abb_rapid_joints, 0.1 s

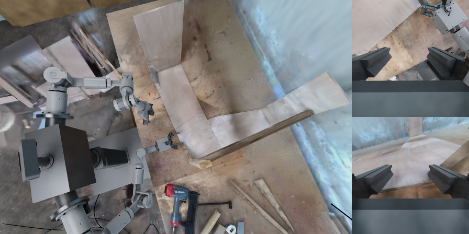R joints 138 -99 -146 -60 -32 67 96, 595 -30 43, 94 8 -34, 1 -98 -19, 73. L joints 15 86 -46 -94 -65 123 -60, 428 156 255, 9 -4 -99, -49 -87 -1, 73. Camera 514 -156 1404, 7 22 -97, 95 -30 0
T_ROB_R: MoveAbsJ [138.3,-98.6,-146.5,-59.8,-31.9,66.6,95.7], vmax, fine, tool0;
T_ROB_R: g_MoveTo 72.5;
T_ROB_L: MoveAbsJ [15.2,85.6,-45.9,-94.0,-65.1,123.2,-60.1], vmax, fine, tool0;
T_ROB_L: g_MoveTo 72.9;

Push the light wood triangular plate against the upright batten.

T_ROB_R: MoveAbsJ [137.8,-98.2,-146.0,-62.8,-31.7,68.1,94.6], vmax, fine, tool0;
T_ROB_R: g_MoveTo 73.9;
T_ROB_L: MoveAbsJ [15.2,86.1,-45.8,-93.7,-65.1,122.9,-60.1], vmax, fine, tool0;
T_ROB_L: g_MoveTo 74.2;
